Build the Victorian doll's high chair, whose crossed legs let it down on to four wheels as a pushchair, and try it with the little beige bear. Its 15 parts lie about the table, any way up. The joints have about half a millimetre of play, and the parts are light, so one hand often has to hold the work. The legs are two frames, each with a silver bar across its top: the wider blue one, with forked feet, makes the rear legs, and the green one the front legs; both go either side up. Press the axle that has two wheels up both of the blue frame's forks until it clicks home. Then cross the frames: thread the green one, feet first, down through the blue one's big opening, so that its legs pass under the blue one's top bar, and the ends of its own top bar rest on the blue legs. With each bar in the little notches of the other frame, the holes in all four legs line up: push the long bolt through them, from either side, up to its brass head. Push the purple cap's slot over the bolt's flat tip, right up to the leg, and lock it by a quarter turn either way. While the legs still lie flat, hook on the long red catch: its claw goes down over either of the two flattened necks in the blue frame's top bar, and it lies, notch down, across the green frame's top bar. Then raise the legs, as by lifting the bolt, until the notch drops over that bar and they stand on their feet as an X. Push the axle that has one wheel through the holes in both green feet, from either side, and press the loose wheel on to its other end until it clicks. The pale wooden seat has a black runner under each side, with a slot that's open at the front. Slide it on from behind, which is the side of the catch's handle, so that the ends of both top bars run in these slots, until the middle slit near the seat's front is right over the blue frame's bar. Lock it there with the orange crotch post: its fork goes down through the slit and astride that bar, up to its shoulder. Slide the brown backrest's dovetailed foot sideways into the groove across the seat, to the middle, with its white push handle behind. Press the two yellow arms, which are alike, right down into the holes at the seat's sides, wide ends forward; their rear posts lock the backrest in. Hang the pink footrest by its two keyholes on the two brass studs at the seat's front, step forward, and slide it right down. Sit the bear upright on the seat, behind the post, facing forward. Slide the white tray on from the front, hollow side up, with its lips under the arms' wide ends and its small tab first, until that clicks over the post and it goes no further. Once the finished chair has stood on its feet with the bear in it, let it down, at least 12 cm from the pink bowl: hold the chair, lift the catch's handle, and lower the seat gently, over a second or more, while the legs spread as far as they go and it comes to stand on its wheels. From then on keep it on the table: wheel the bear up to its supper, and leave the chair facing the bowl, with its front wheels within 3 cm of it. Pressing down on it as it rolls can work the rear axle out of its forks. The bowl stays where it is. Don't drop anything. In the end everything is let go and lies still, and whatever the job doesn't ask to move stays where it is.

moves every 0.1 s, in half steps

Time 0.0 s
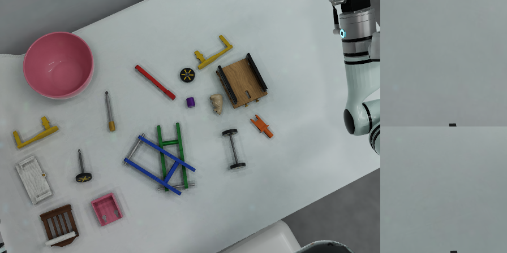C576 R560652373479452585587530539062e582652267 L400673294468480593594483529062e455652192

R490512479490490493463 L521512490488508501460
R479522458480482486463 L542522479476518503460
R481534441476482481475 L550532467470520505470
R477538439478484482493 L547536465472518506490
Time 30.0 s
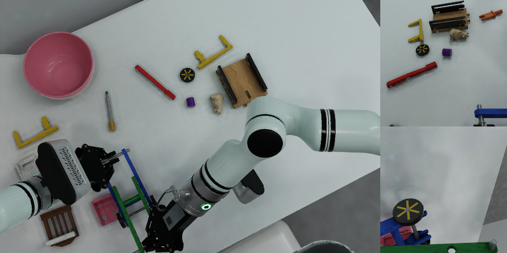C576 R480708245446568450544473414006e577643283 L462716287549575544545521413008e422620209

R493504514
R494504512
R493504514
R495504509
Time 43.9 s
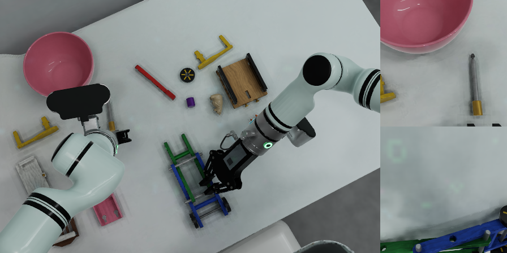C576 R507723272444567451545475414014e589640285 L457725301493595531598501519020e441626230

L496510529501498498495
L503516515
L504522511
L503522508
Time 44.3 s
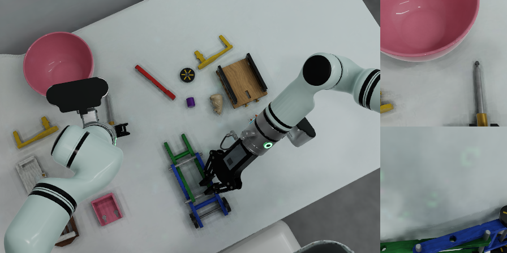C576 R507723272444567451545475414014e589640285 L457729304493595531598501520017e445627233

L504516509
L504508506
L503508504
L502512505
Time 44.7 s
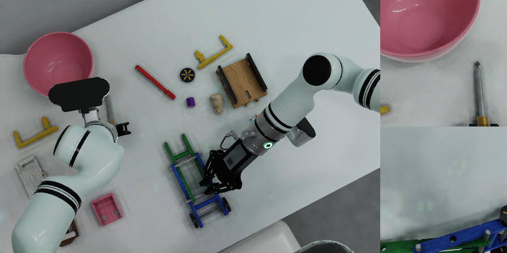C576 R507723272444567451545475414014e589640285 L457731305493595532598500520017e447628233

L502514505
L504508506
L504506505
L504506506
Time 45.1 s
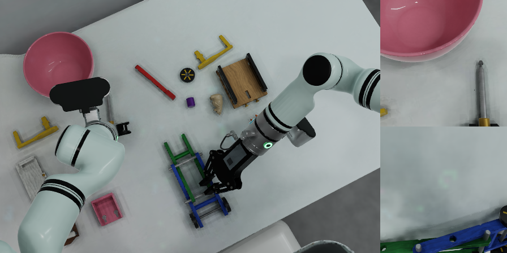C576 R507723272444567451545475414014e589640285 L456733305493595532598500520017e450629234

L503504504
hold
L502500501500500500483
L502500501500500500483
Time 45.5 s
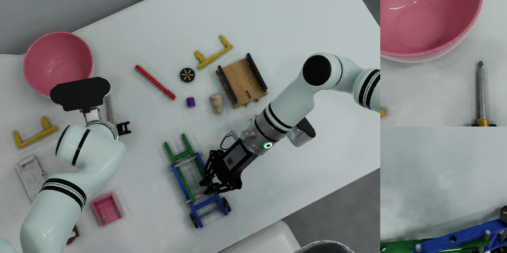C576 R507723272444567451545475414014e589640285 L457734306493595532598500520012e450629234

L504500502500500500489
L502500501500500500489
L502500501500500500489
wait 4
L500482500
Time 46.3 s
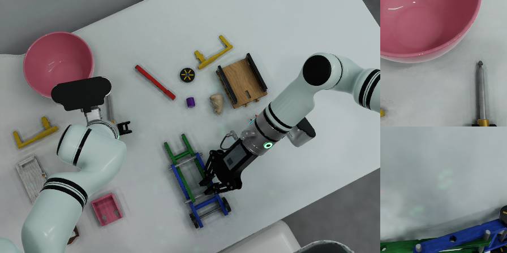C576 R507723272444567451545475414014e589640285 L457733306493595531598500520011e450629234

L500464500
L496442495499514502490
L494432486496524503490
L492456489499514502490
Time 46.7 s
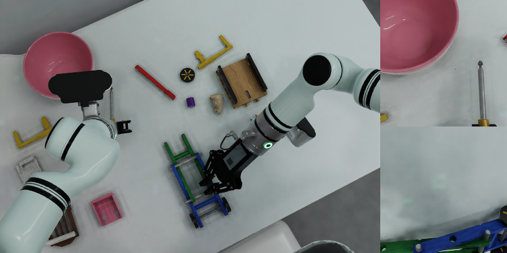C576 R507723272444567451545475414014e589640285 L458723305496595531599501511011e442624233

L492460480499518502490
L500450464496530503490
L495462475497520501490
L493470470499522502490
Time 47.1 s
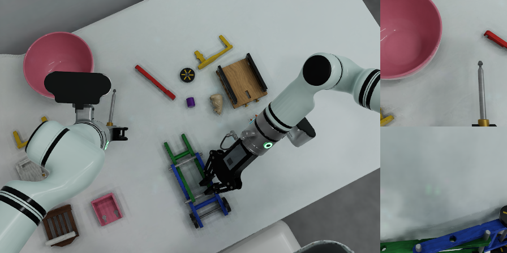C576 R507723272444567451545475414014e589640285 L459715300501595530600501494011e435619230

L500466455497532501490
L500466446497536501490
L499472445498534504490
L502486443499536502490
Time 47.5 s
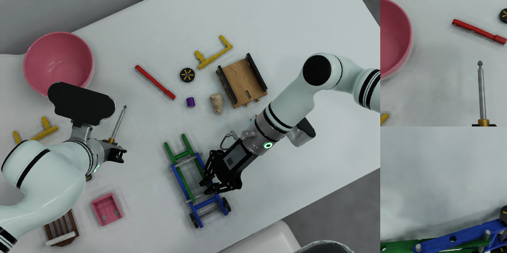C576 R507723272444567451545475414014e589640285 L461709291507596528596502472011e428615225

L504494444499536502490
L502504443499534502490
L507510443500536500490
R485486508503502499506 L507524443501536498490
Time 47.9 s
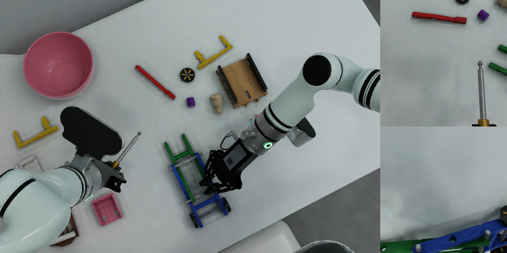C576 R506723272444568452544475414015e589639286 L463710279515596526582503443011e422613217

R470472519505504498506 L507532443503534499490
R450468524510504498505 L508536448502530501490
R440474526512504495500 L509538455502530501490
R446480518511502496500 L507532468503522499490e499522475
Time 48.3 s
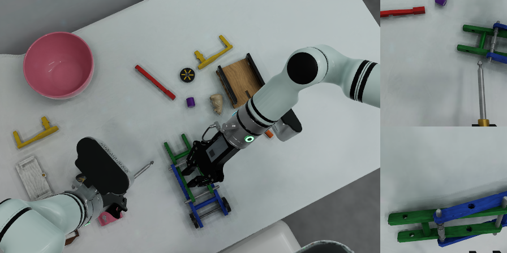C576 R498718276445571457539477411020e587637289 L465716271519595524568504427011e421615211

R443492516510502498500 L508536471501520498490e503526477
R440502512508504497500 L512542472503524499490
R437502509508504497500 L514540473501522498490
R467502503 L507524481501510498490
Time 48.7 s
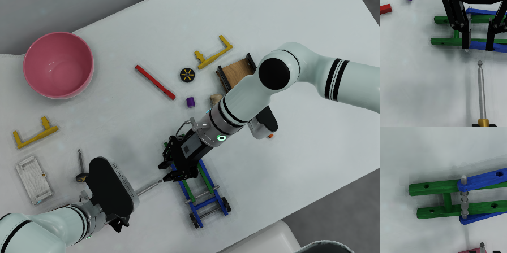C576 R486717279445575463536482409020e578635291 L467723265524595522555505417011e422620208

R488500501 L509522491501510498490
L512528490503516499490
L513530488501514498490
L512524490501512498490
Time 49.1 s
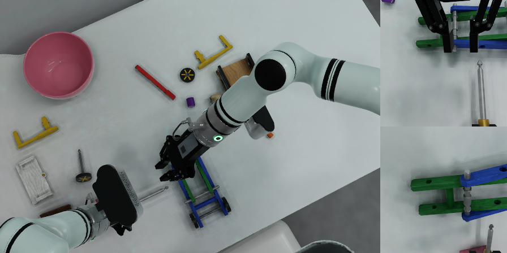C576 R485717279445575463536482409020e577635291 L469728264527594521546507411011e423622208

L508516493500508500490
L510508498
L512502504
L513502505
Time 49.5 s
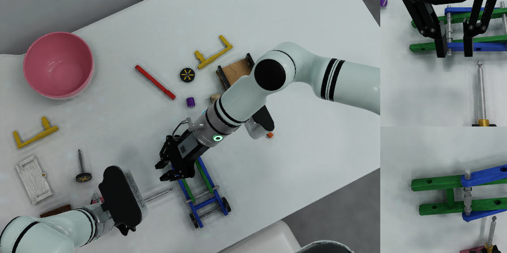C576 R485717279445575463536482409020e577635291 L471729264528594521544507411011e424623209

L513502505
L513502505500502500490
L506502501
hold
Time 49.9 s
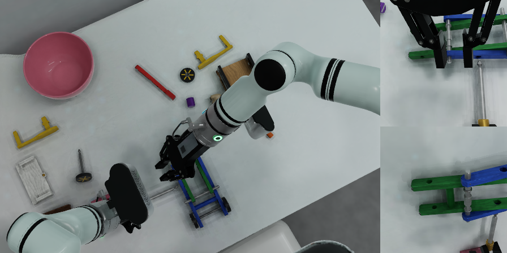C576 R485717279445575463536482409020e577635291 L473729265528594521544507410011e425624210

hold
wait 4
R527498514504498505500 L500502500504498497490
R551494528511496510500 L500502500506496496490
R567504541513498514500
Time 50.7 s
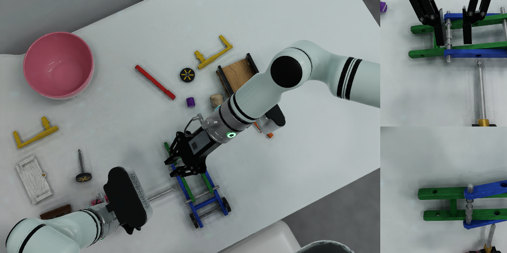C576 R491717282442574466540489409020e584636290 L473730265529593523545508411011e425625208

R563512539517496515500
R560516533515498514500
R528526519513500514494
R505536507511500510494
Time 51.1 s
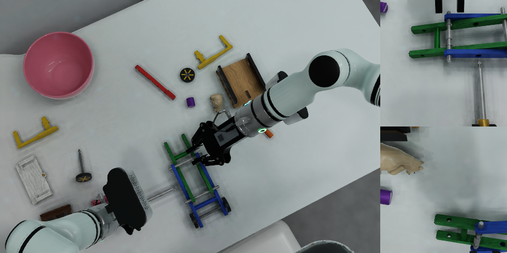C576 R500721288436572472544504410017e593638286 L473730265529593523545508411011e424625208

R494528499505500507500
R489520499
R486516497
R485512495
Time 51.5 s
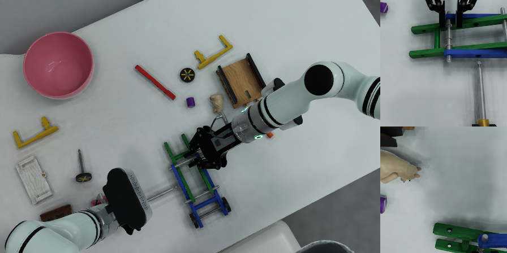C576 R498726287435571473544506410015e591641283 L473730265529593523545508411011e424625208

R486510497
R491506500
R492506498
R489508499
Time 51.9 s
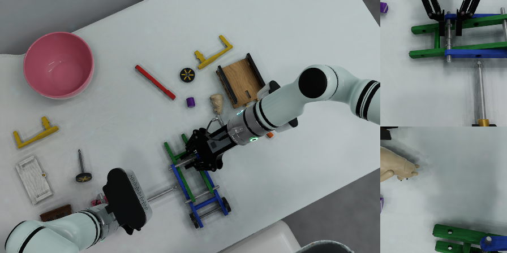C576 R497727286435571473544506410015e589642282 L473730265529593523545508411011e424625208

R488508496
R491506500
R496502500
hold
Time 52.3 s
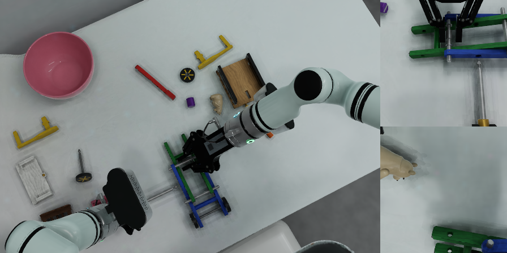C576 R495729286435571473544506410015e587643282 L473730265529593523545508411011e424625208

R499498502502500501486
R499498502500500500486
R501500503500500500493
R501500503500500500493
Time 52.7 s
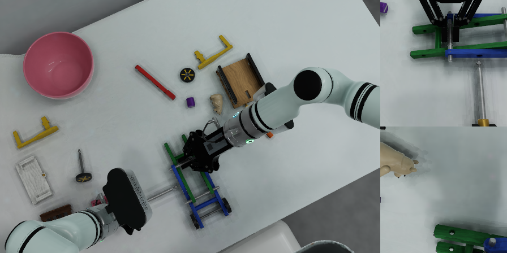C576 R495728286435571473544507410008e587643282 L473730265529593523545508411011e424625208

R499500502500500500493
hold
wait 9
L507500504
L513498505
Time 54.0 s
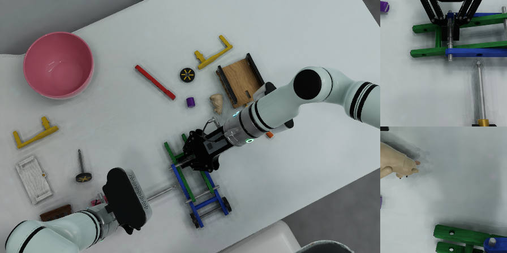C576 R495728286435571473544506410008e587643282 L473730265528593524546508411011e424625208

L519498507
L519498507
L518500509
L520500510
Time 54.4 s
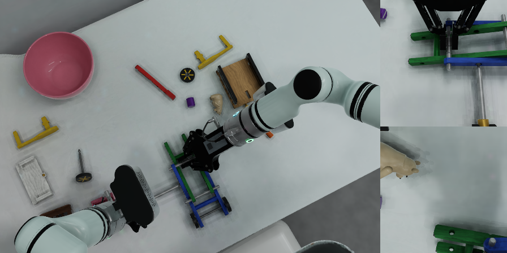C576 R495728286435571473544506410008e587643282 L476730266529593523545508411011e426626209

L525500513
L525500513
L527500514
L527500514
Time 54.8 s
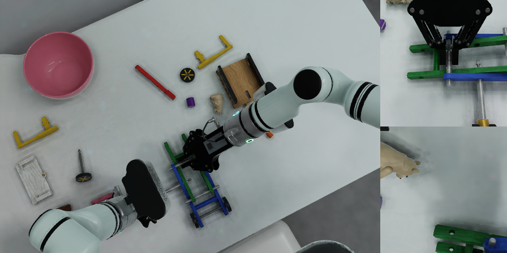C576 R495728286435571473544507410008e587643282 L481730268529593523545508411011e428627212

L527500514
L527500514
L525500513
L523500512
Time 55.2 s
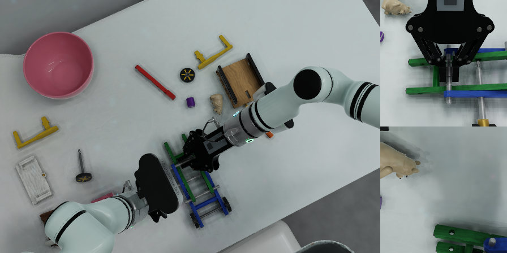C576 R495728286435571473544506410008e587643282 L485730271529593523545508411011e431629215

L514500507
L512500506
L514500507
L516500508
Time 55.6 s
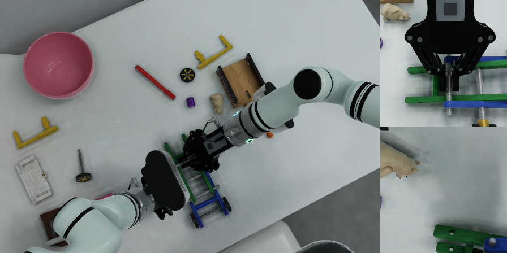C576 R495728286435571473544506410008e587643282 L488730272529593523545508411011e432630217

L514500507
L514500507
L518500509
L512500506
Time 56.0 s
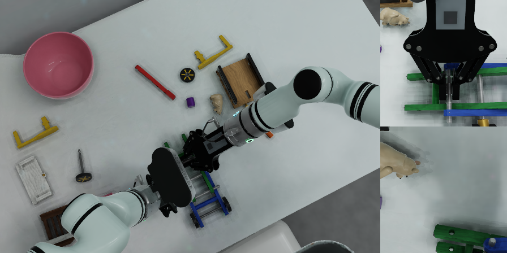C576 R495728286435571473544507410008e587643282 L490730273528593523545508411011e434630218

L507500504
hold
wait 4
R500500500500500500514
R500500500500500500508
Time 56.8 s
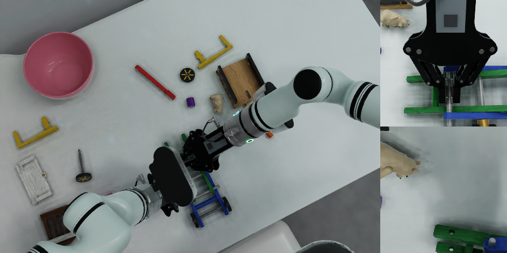C576 R495728286435571473544507410013e587643282 L491730274529593523545508411011e434630219

R500500500500500500505
hold
hold
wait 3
R513488505
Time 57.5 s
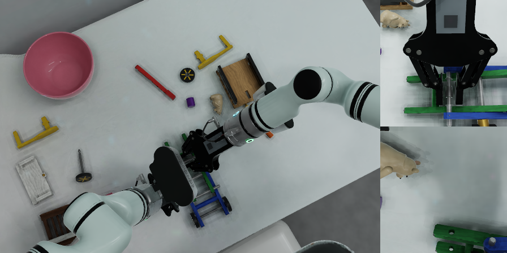C576 R495728286435571473544507410015e588642283 L491730274529593523545508411011e434631219

R524474510
R535470515508498497513
R535472515515492497513
R526480515525486495509
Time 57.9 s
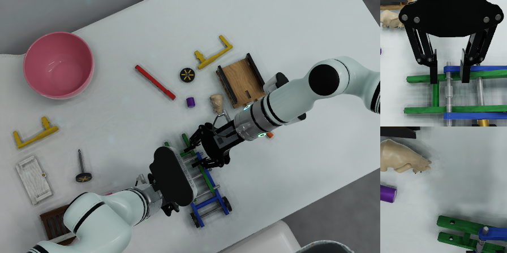C576 R500722289437574476547512413027e595639285 L491730274529593523545508411011e434631219

R518488518530484493500
R512492515533480492500
R509492518533480492500
R507494517531478491500
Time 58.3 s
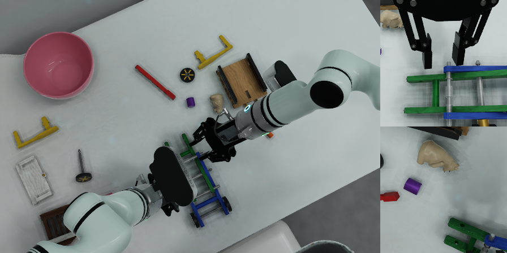C576 R503721292444581485559527424028e597633289 L491730274529593523545508411011e434631219

R506494519531478491500
R505496521530478489500
R506498519530476489500
R504498518529476488500
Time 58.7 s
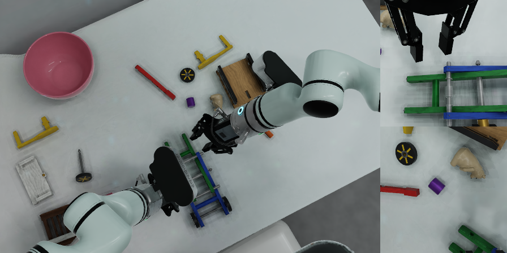C576 R504720296452588496572537441028e594630293 L491730274529593523545508411011e434631219

R506498519528476485500
R503498520528476485500
R500500518525476486500
R503502517523476485500
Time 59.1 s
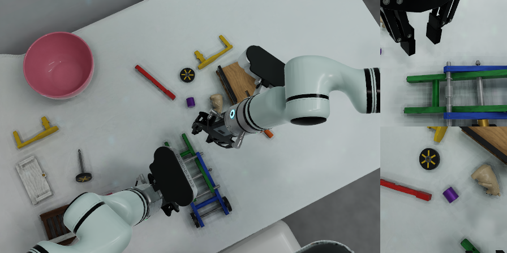C576 R505720300462592505584537461028e588628296 L491730274529593523545508411011e434631219

R502500519524476483500
R502500519524474483500
R500500518524474483500
R503504520523476480500
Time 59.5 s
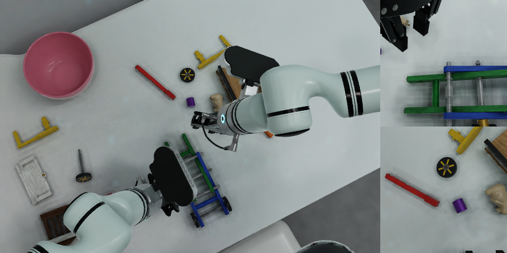C576 R506721304470594514592532480028e581626298 L491730274529593523545508411011e434631219

R503504521522476480500
R500504522520476479500
R502504523520476479500
R501506521517476480500
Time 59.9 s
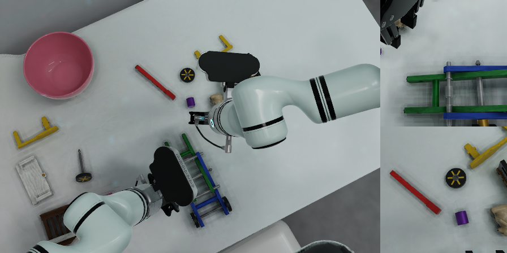C576 R507722308482595525598518503028e570623299 L491730274529593523545508411011e434631219

R502506519514478480500
R501504516512486486500
R503504513508488488500
R504506513508488488500
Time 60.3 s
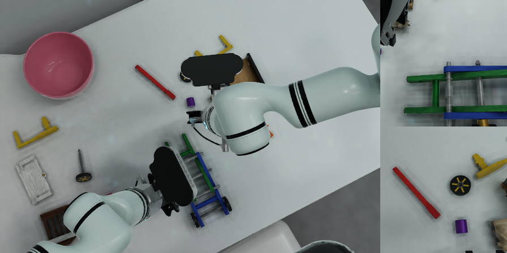C576 R507723312489595530599507515028e563622298 L491730274529593523545508411011e434631219

R503508515509488487500
R503508513509488487500
R501504507504494493500
Re502508496
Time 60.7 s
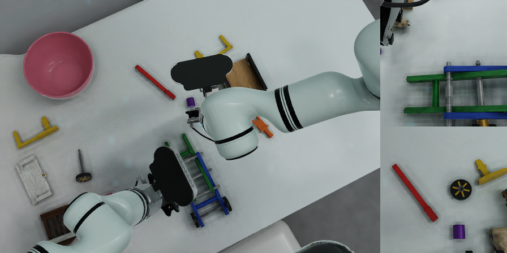C576 R507724313493594534598500521028e559622297 L491730274529593523545508411011e434631219

Re505508498
hold
hold
hold
R480498508
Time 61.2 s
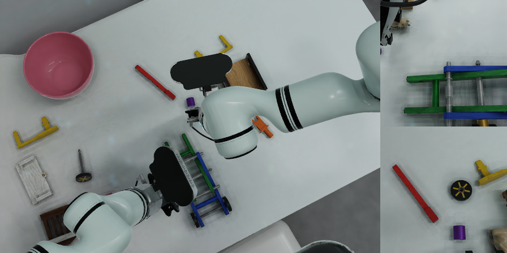C576 R507724314493594534598500521028e559623297 L491730274529593523545508411011e434631219

R459496515
R461494510
R478512507499500502493
R487528512500500500493
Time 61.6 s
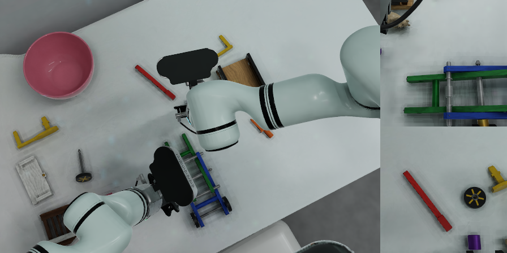C576 R501725316493594533598500521024e554624294 L491730274529593523545508411011e434631219

R489526512500500500495
R492522507
R495518506
R497518505
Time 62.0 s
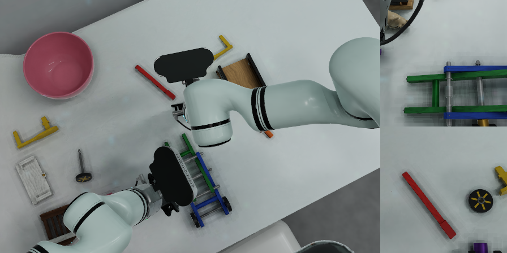C576 R500730318493594533598500521021e552626292 L491730274529593523545508411011e434631219

R498514504
R501514503
R499514502
R501514503
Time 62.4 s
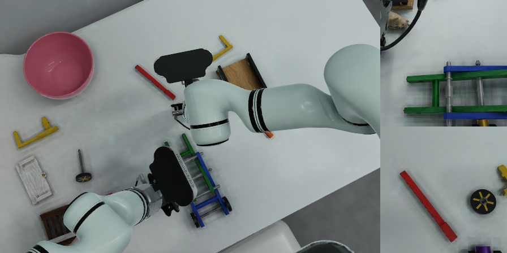C576 R500732319493594533598500521021e551627290 L491730274529593523545508411011e434631219

R499510502
R501508503
R500504500
hold
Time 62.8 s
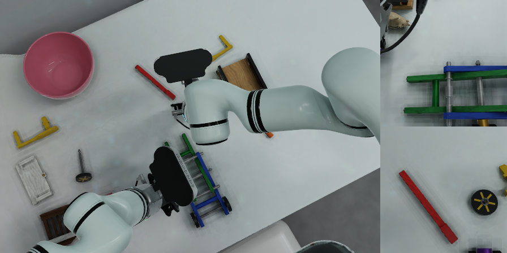C576 R500733319493594533598500521021e551628290 L491730274529593523545508411011e434631219

R501502498500500500479
R501502498500500500479
R501502498500500500485
R500502500500500500485
R500500500500500500485
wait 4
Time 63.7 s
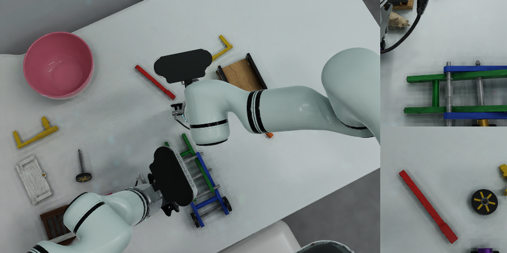C576 R500734319493594533598500521016e551628290 L491730274529593523545508411011e434631219

L500500500511498505490
L499500502523498512490
L507502495527504514490
L507502495528504512490
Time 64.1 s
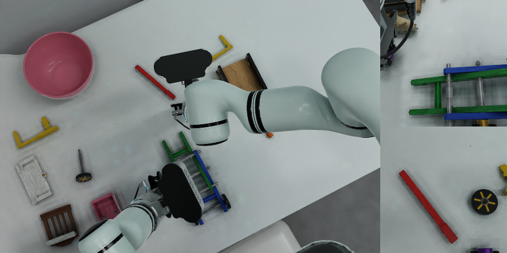C576 R500734319493594533598500521016e551628290 L490730275521590538544526414011e435636211

L506500496528502512490
L505502494528500512490
L507502495517500506514e529538438
L506502492504500502507e518518469
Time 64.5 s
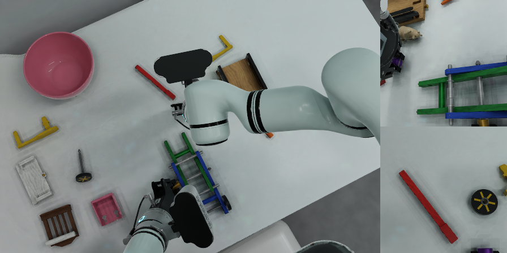C576 R500734319493594533598500521016e551628290 L490730274515585551541542419016e440643199

L504500497
hold
hold
hold
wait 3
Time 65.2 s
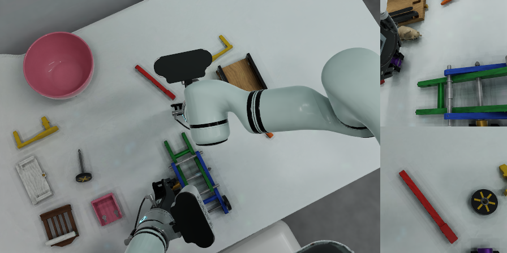C576 R500734319493594533598500521016e551628290 L491730274515585551541541419018e440643199

L501500498486500493500
L501500498471500485500
L490498506467500485500
L488498505467498485500
